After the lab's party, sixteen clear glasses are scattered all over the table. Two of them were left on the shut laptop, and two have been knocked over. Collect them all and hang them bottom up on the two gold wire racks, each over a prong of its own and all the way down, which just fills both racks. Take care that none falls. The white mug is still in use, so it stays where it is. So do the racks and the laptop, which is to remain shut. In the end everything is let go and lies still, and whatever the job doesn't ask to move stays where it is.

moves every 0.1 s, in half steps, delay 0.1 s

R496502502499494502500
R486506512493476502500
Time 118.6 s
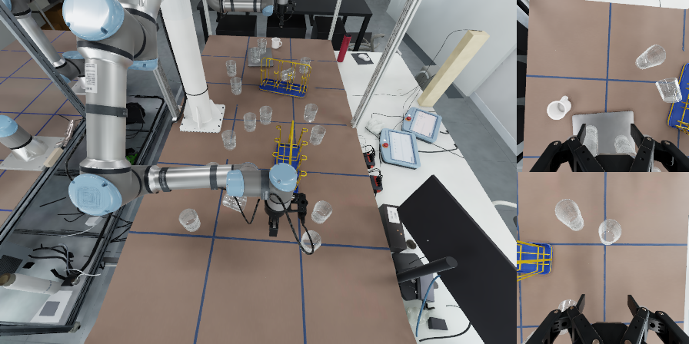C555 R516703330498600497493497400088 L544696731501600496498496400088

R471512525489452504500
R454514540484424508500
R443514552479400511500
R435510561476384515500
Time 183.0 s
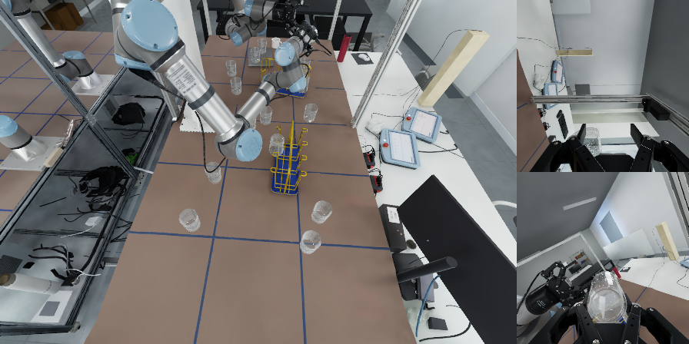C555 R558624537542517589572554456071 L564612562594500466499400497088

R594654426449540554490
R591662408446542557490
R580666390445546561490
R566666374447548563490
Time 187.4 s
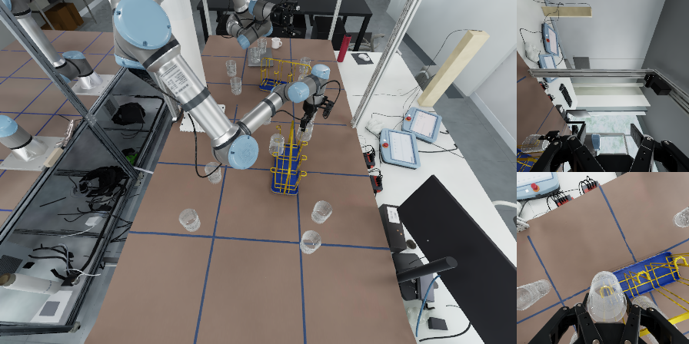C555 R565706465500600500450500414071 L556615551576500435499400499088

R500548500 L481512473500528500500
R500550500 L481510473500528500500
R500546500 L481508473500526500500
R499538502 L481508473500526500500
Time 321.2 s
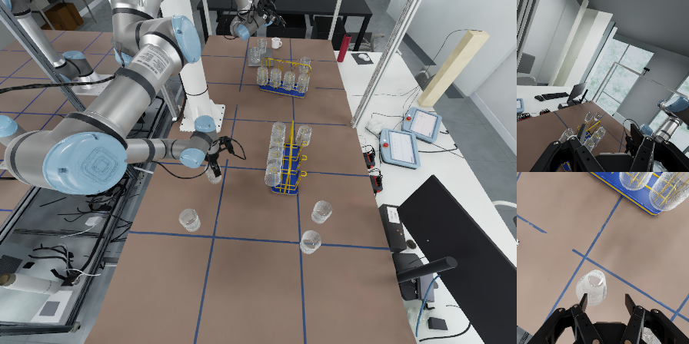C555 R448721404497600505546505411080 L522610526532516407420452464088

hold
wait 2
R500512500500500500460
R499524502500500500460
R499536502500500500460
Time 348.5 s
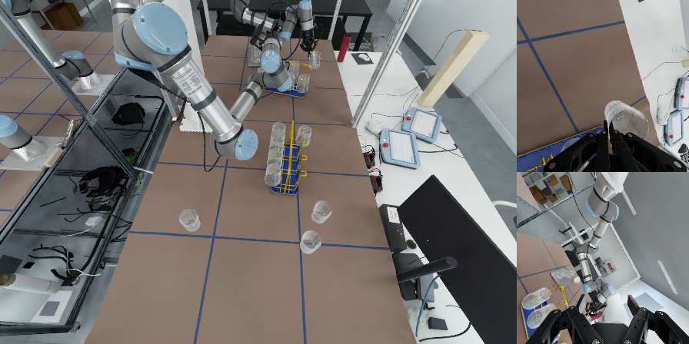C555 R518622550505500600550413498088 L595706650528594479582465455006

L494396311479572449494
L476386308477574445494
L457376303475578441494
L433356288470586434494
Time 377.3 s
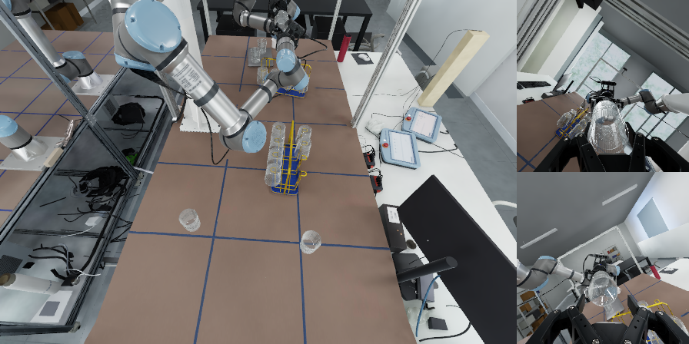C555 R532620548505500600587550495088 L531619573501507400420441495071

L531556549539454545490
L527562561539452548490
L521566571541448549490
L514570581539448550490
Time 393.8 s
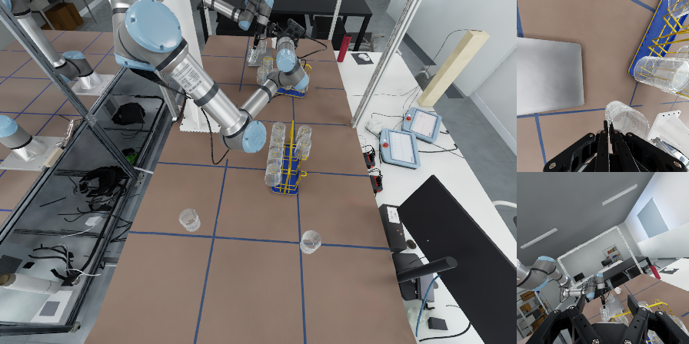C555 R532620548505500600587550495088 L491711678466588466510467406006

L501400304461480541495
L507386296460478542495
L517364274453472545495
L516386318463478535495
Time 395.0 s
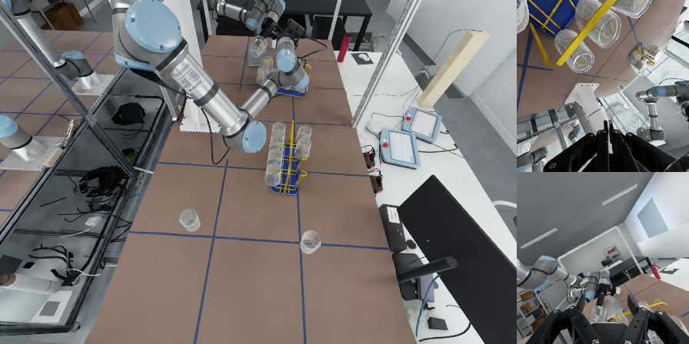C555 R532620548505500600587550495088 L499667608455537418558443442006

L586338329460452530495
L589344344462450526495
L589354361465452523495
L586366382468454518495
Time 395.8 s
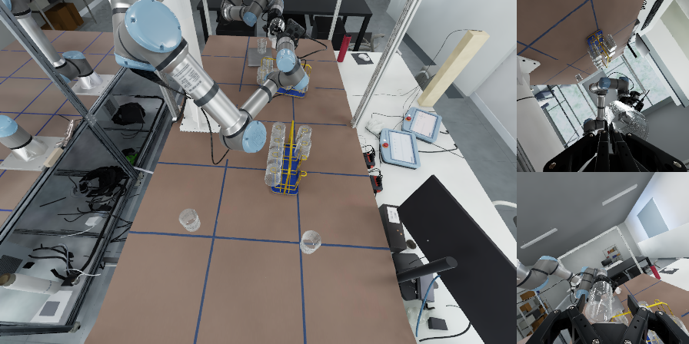C555 R532620548505500600587550495088 L519633575487504401584447486006

L543442460487476507495
L531458473491482506495
L519474482493488502495
L510484490496494502495
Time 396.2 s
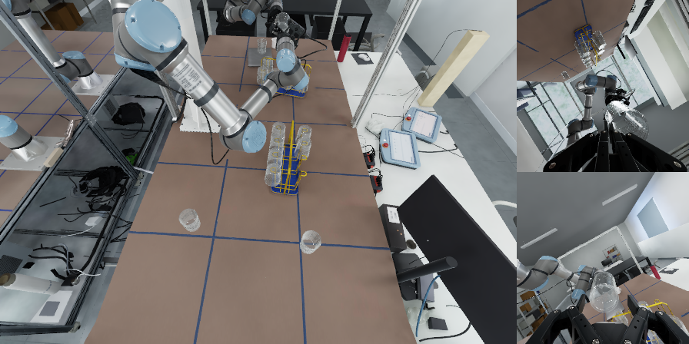C555 R532620548505500600587550495088 L524626570498498400586449499006

L505490494
L501494496
L500496497
L500498497
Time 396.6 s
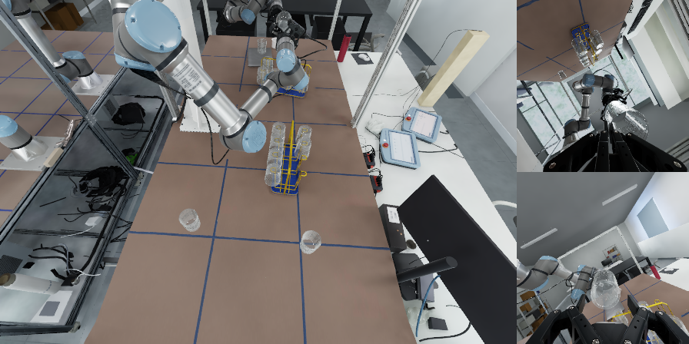C555 R532620548505500600587550495088 L525624569500497400587450501006

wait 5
R501500508 L500500490
R502500517 L500502480
R502500524 L502502471
R501500528 L503502467
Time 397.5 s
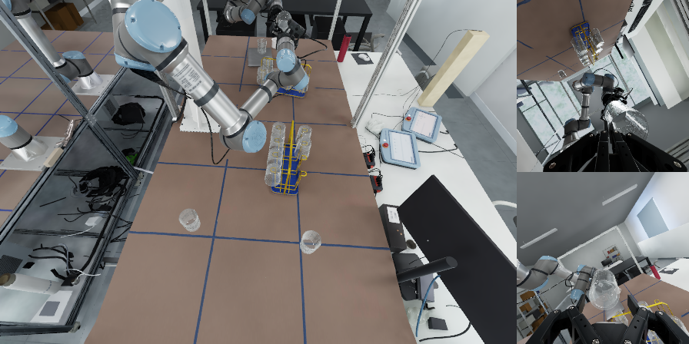C555 R532620548505500600587550495088 L525624568499497400587450501006

R500500530 L503502467
R499500524 L502500474
R499500517 L502500484
R499500512 L502500491
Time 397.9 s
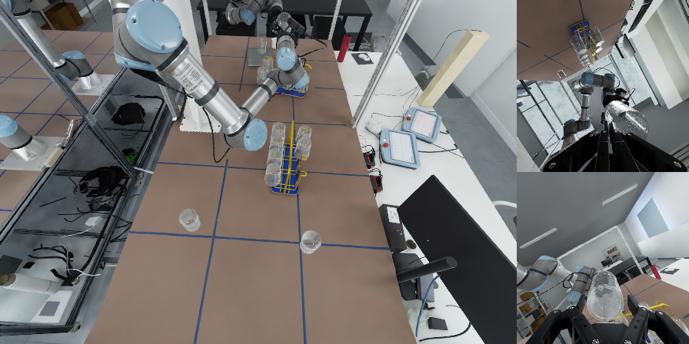C555 R532620552506500600587550495088 L525624564499497400587450501006

R500500507500500500493 L501502496
R499500504500500500493
R499500504500500500460
R499500502500500500460
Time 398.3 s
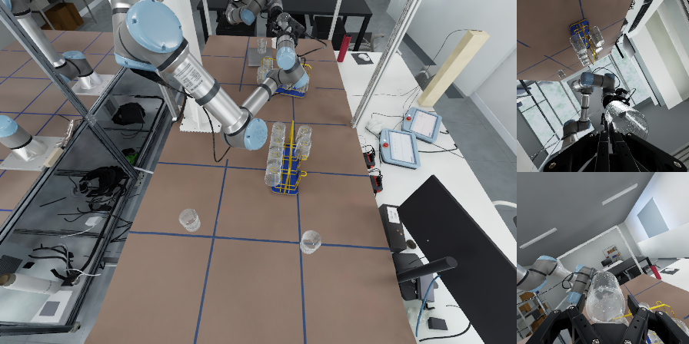C555 R532620553506500600587550495085 L525624563499497400587450501006

R499500502500500500460 L502500501501500498540
R499500502500500500460 L502500501501500498540
R499494492500500500470 L500490510501500498540
R499486482500500500469 L501482518500500500540
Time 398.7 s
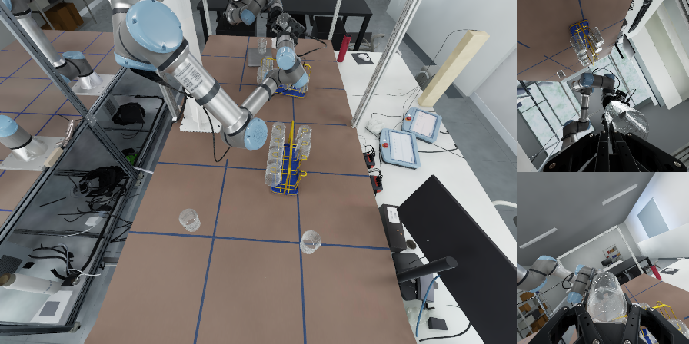C555 R532620553506500600587550495071 L525624563500497400586450501011

R498476473500500500469 L501476528500500500540
R500470464 L502472534500500500540
R500468460 L501470538500500500540
R500474464 L500474533500500500540
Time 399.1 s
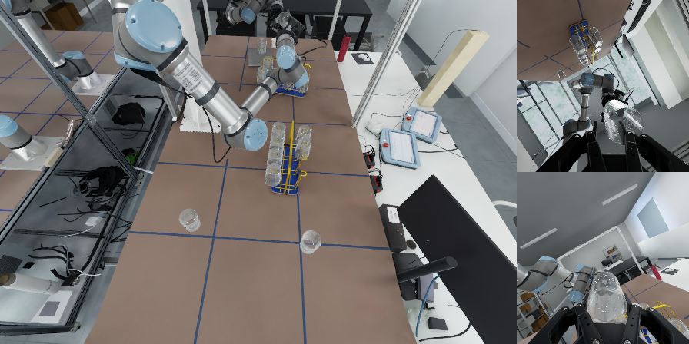C555 R532617551505500600587550495071 L526622565500497400586450501049

R501480473 L501480526500500500536
R500488480 L501488516500500500523
R501494488 L500494510500500500509
R502496491 L500496507
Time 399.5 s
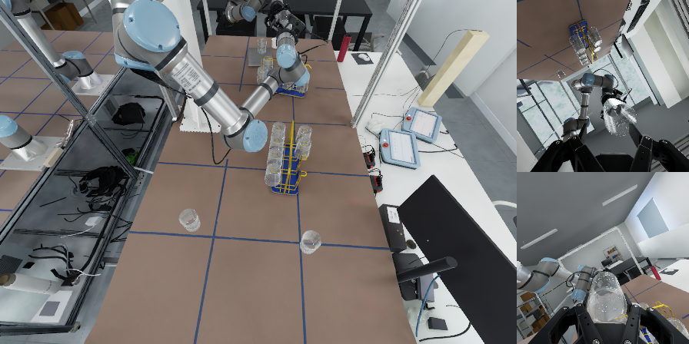C555 R532615548505500600587550495071 L526619568500497400586449501086

R502498494 L499498504
R502498494
R501498496
hold
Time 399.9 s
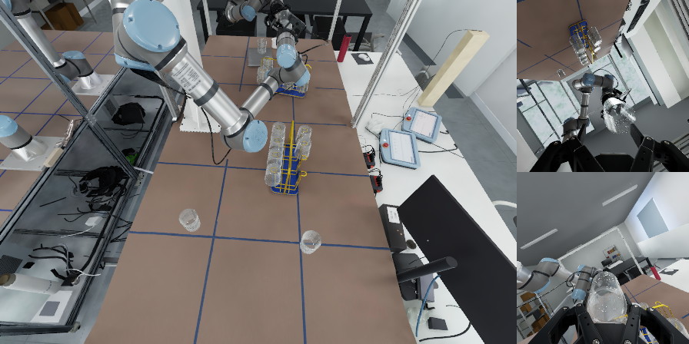C555 R532615547506501600587550495071 L526619569500497400586449501088

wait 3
R503504500
R511510499496504502490
R525520494491508506490
R543534487486514509490
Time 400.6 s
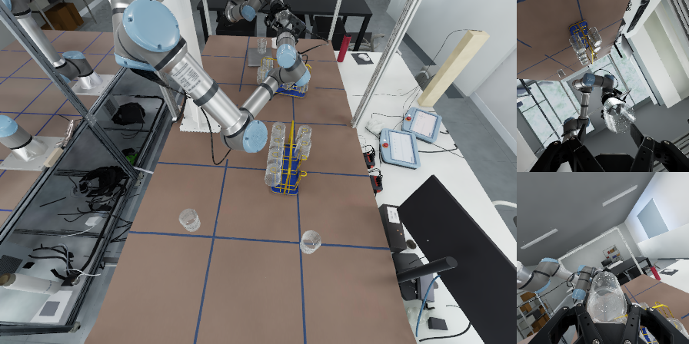C555 R532615547506501600587550494071 L526619569500497400586449501088

R561546479477518513490
R577562468472524517490
R593576458465530519490
R607592443460534522490
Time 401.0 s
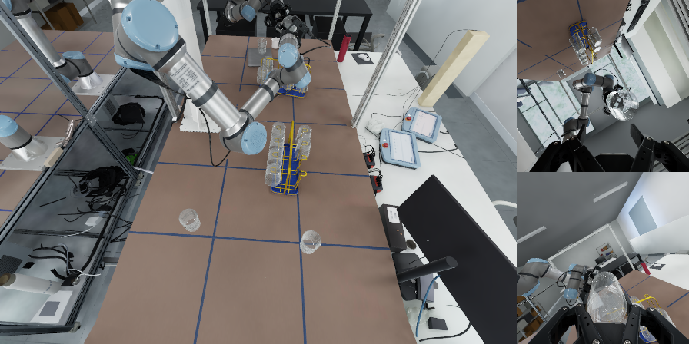C555 R539620544513509599583553484071 L526619569500497400586449501088

R617604426455538526490
R623616408451542531490
R626628385448546535490
R625636364445550539490
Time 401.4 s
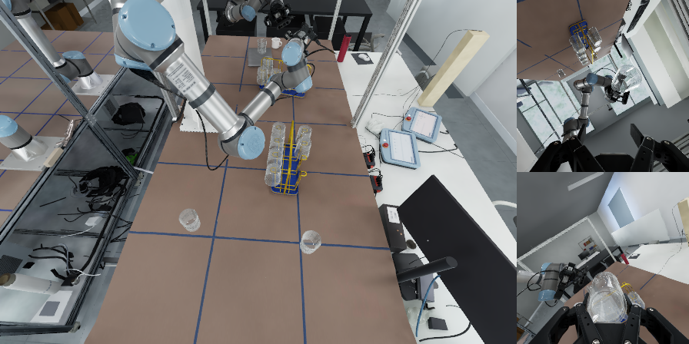C555 R552632537525529592573556462071 L526619569500497400586449501088

R619642342444554543490
R610646320443556545490
R599646299443558547490
R570612340458544536490
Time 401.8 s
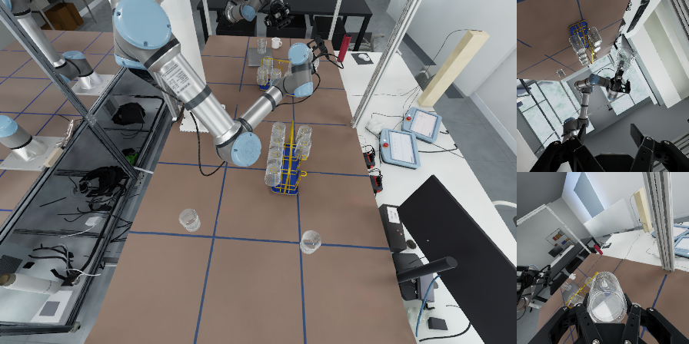C555 R567648519537554576553555435071 L526619569500497400586449501088

R559610328458546538490
R545608313458546541490
R535614290458552546490
R520616266454556550490
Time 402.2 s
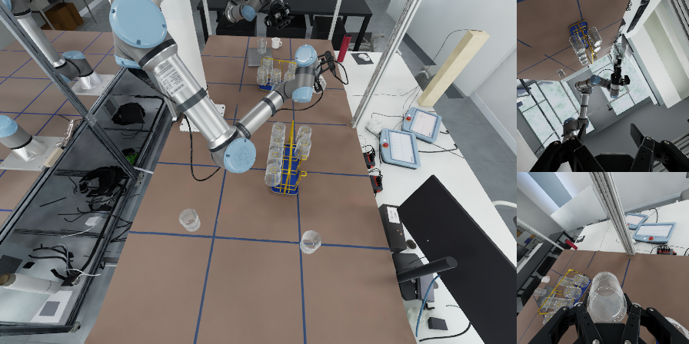C555 R575662497540573556529548417071 L526619569500497400586449501088

R510590316465544539490
R495584310467544540490
R482578307468546541490
R469576294468548546490
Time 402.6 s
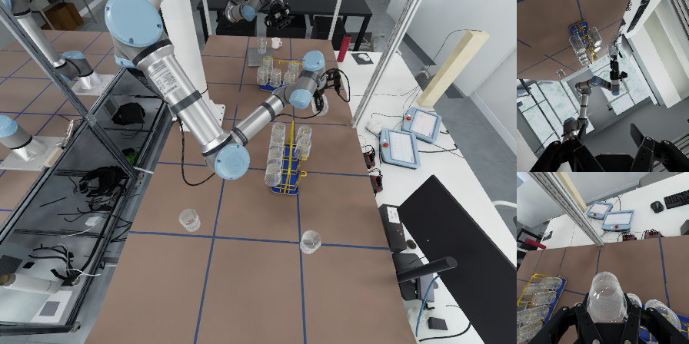C555 R577674473534587535503537407071 L526619569500497400586449501088

R455574286466552547490
R442566289469552547490
R433558302470550545490
R428548318476546542490
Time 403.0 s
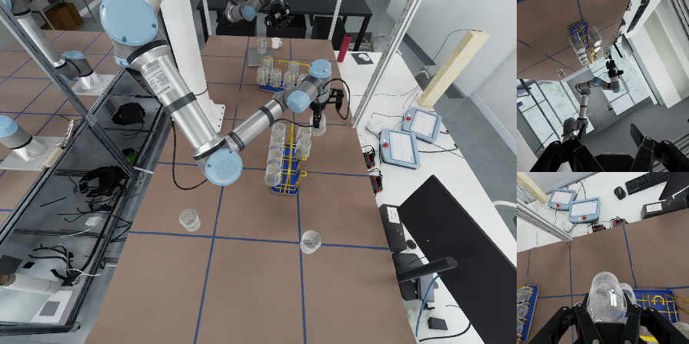C555 R573683448523596517478522405071 L526619569500497400586449501088

R426538340478542539490
R429530362482538534490
R436522386485532529490
R447516411487526523490
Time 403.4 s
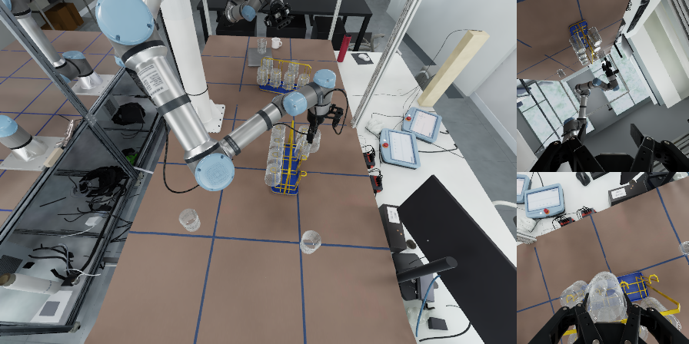C555 R564688428508600505458508409071 L526619569500497400586449501088

R460510437492518517490
R475506461494512511490
R484504478498506506490
R491502488
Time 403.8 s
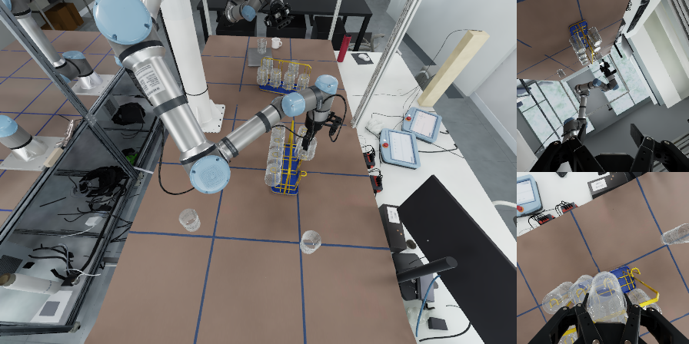C555 R559690419501600500450501413071 L526619569500497400586449501088

R496502495
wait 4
R501508498
R503514500
R503526500
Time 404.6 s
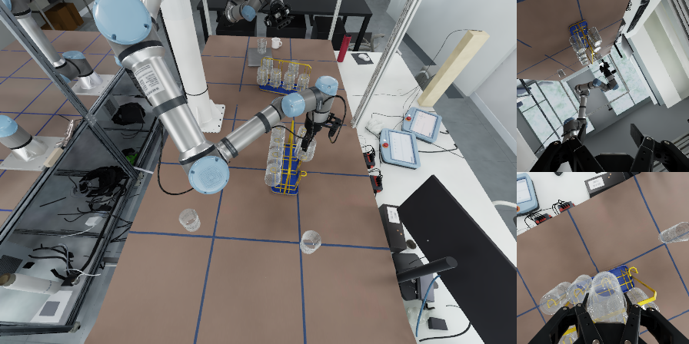C555 R558690418500600500449500414071 L526619569500497400586449501088

R502536501
R500544503
R499548502
R499550502
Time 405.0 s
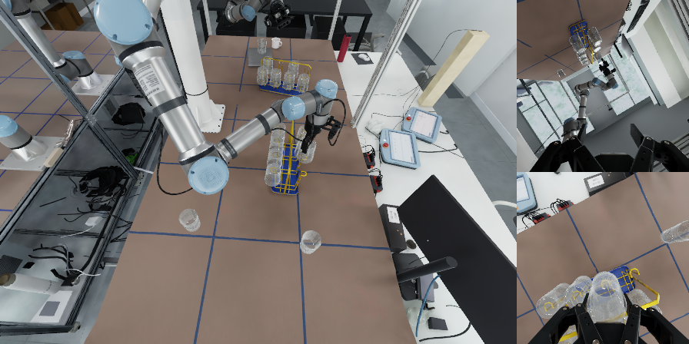C555 R559693418500600500449500414071 L526619569500497400586449501088

R499550502
R499552502
R500542503
R500544503
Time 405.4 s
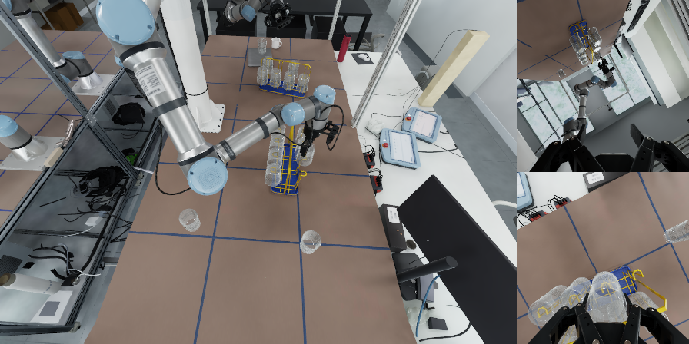C555 R559699418500600500449500414071 L526619569500497400586449501088

R500544503
R500546503
R499548502
R499550502
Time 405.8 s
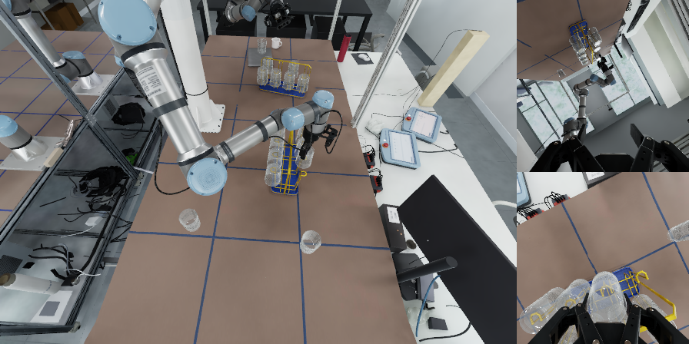C555 R559704418500600500449500414071 L526619569500497400586449501088

R499552502
R499552502
R499544502
R500532503
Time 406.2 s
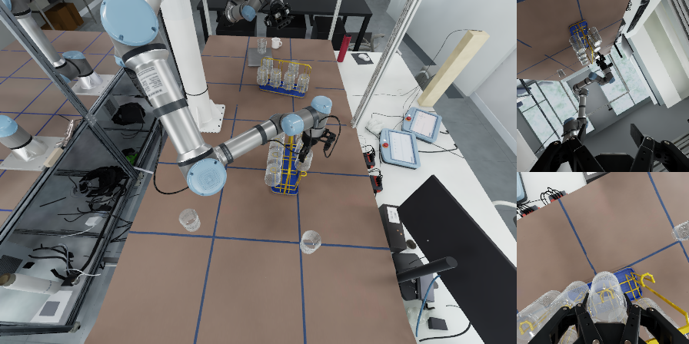C555 R559710418500600500449500414071 L526619569500497400586449501088

R500522503
R500514503
R500510503
R499508502500498500514
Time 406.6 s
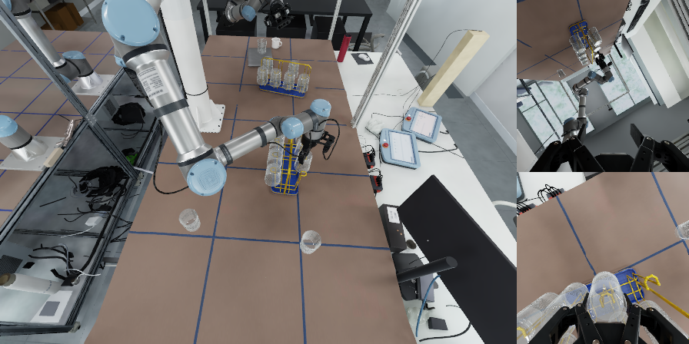C555 R559713418500600500449500414071 L526619569500497400586449501088

R499506502500498500509
R499492502500498500509
R499480502500498500509
R499468502500500500507
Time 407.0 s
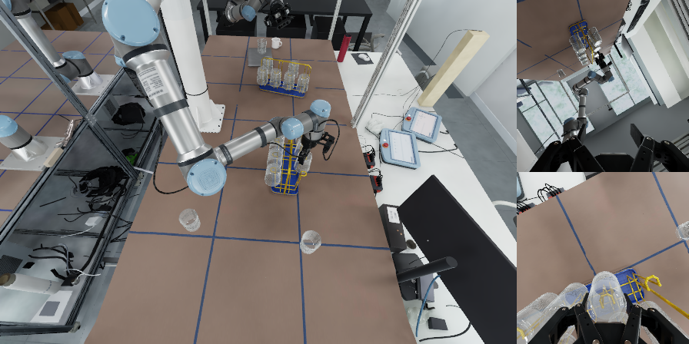C555 R559714418500600500450500414073 L526619569500497400586449501088

R500456503
R502452504
R502448504
R502448504
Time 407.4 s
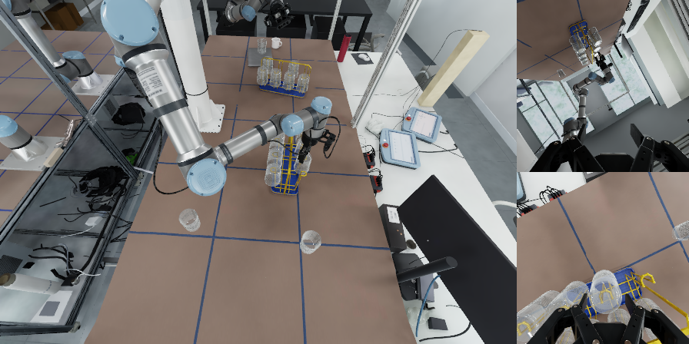C555 R559710417500600500449500414080 L526619569500497400586449501088

R502448504
R502460504
R502472504
R502482504
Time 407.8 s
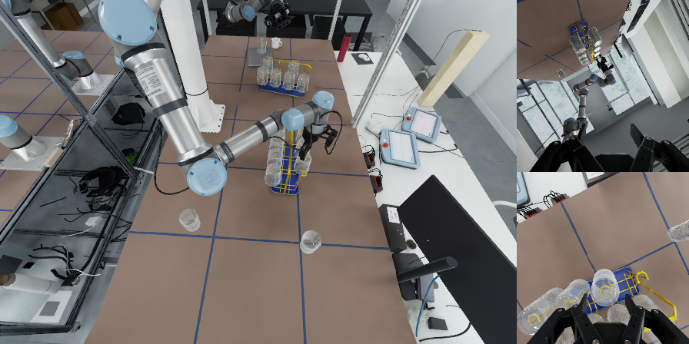C555 R559704417500600500449500414080 L526619569500497400586449501088

R500490503
R500494503
hold
hold
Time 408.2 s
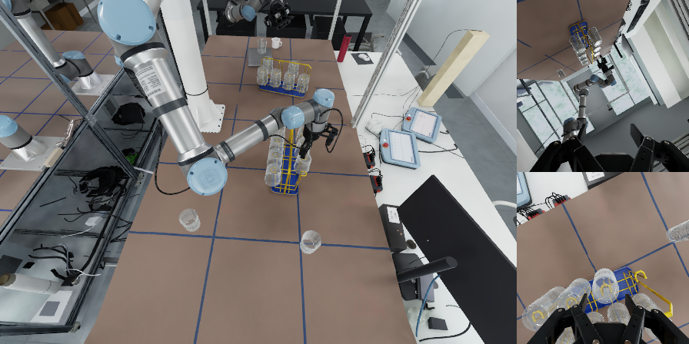C555 R559702418500600500450500414080 L526619569500497400586449501088

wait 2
R508508483
R526524434497500500500
R548546358494502501500
R565568270493504502500
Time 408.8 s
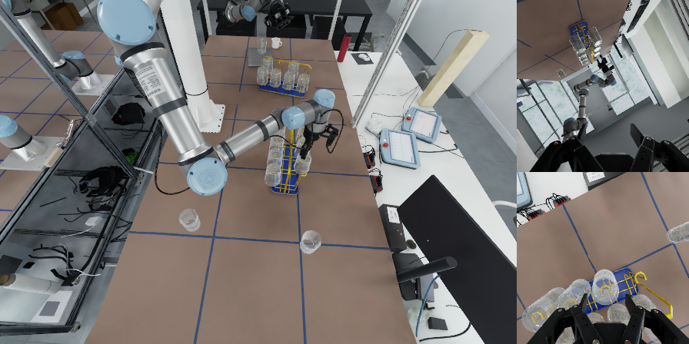C555 R560703416500600500450500414080 L526619569500497400586449501088

R554560295493504502500
R550572234493504502500
R531554295495504504500
R521564239495504504500
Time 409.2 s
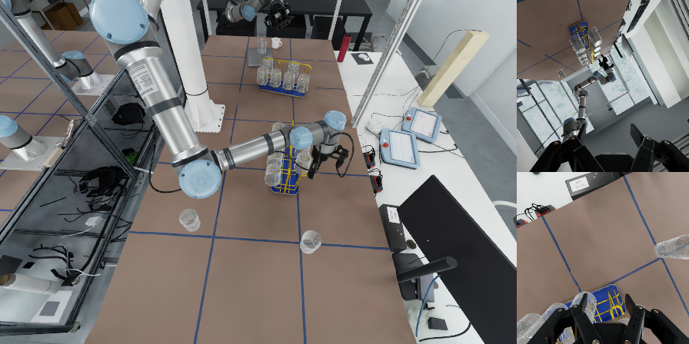C555 R567710391499600497449497414080 L526619569500497400586449501088

R509550298
R495560250498504503500
R477564228498506503500
R475552277
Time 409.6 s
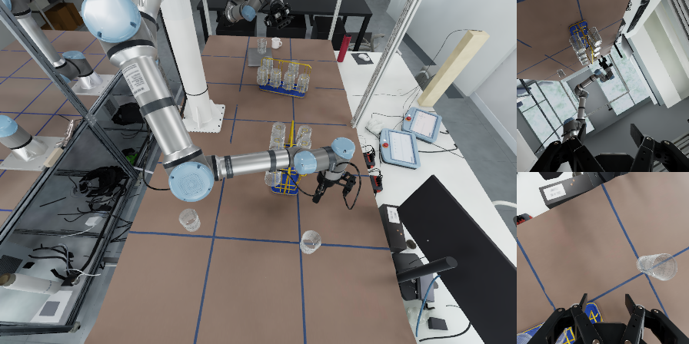C555 R569717363498600495448495415080 L526619569500497400586449501088

R464550281
R463538328
R470528378
R478518423
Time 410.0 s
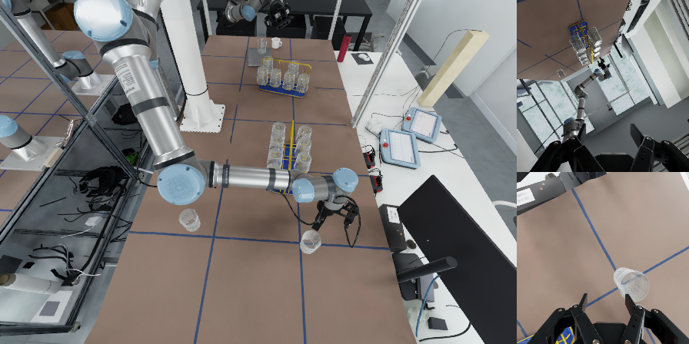C555 R566723337498600495446494416080 L526619569500497400586449501088

R486510456
R493506477
R494504488
R496504492
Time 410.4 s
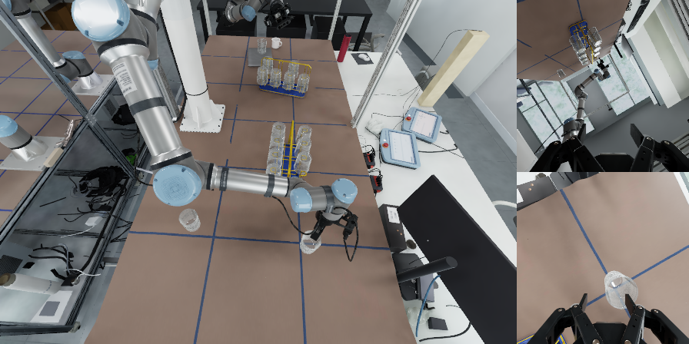C555 R565724330497600495446494416080 L526619569500497400586449501088

R497502498
hold
hold
hold
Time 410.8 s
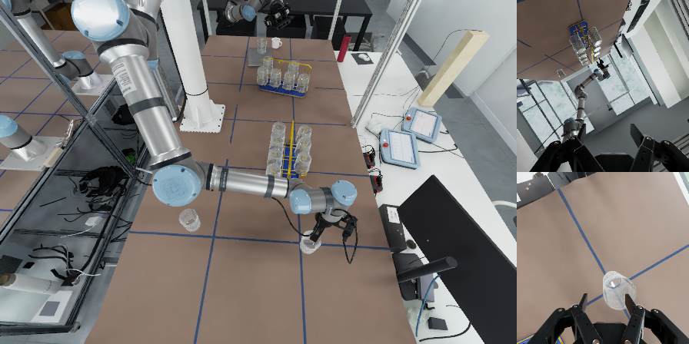C555 R564724329497600495446494416080 L526619569500497400586449501088

R502498504
R502498504
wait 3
R502512501502500501460
R502524501502500501460
R502536501500500500460
R502544501
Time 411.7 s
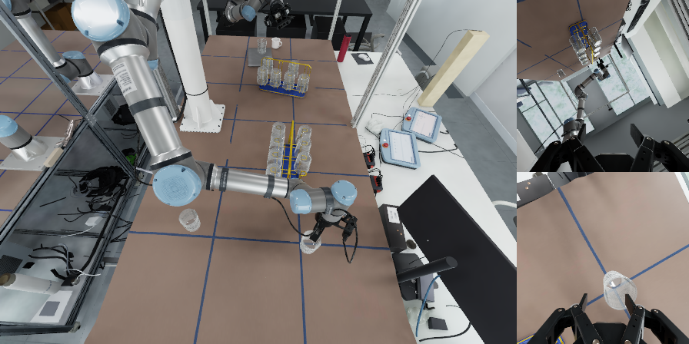C555 R564725330497600495446494416074 L526619569500497400586449501088

R502546501500500500463
R500544500500500500479
R500542500500500500491
R500532500500500500490
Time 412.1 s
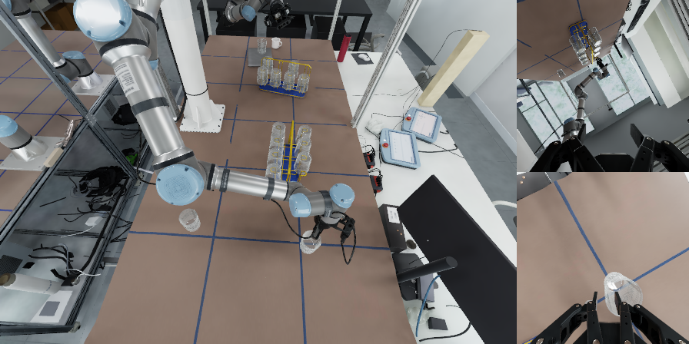C555 R564730330497600495446494416040 L526619569500497400586449501088

R500522500500500500468
R500512500500500500470
R501504498500500500470
R501500498500500500470
